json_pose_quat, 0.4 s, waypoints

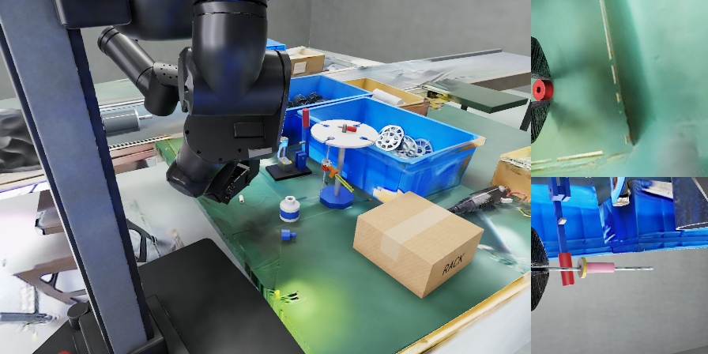R 263 35 158, 92 39 6, -2 -11 99, 3. L 187 283 13, 21 42 -88, -90 44 0, 19. Camera -246 -626 523, 51 70 -50, 81 -59 0
{"right": {"position": [0.263, 0.035, 0.158], "rotation": [0.374, 0.402, 0.554, 0.626], "gripper": 0.003}, "left": {"position": [0.187, 0.283, 0.013], "rotation": [0.206, -0.511, 0.825, 0.129], "gripper": 0.019}}

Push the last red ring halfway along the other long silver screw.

{"right": {"rotation": [0.373, 0.402, 0.554, 0.626], "gripper": 0.000}, "left": {"position": [0.188, 0.287, 0.032], "rotation": [0.186, -0.510, 0.828, 0.141], "gripper": 0.000}}
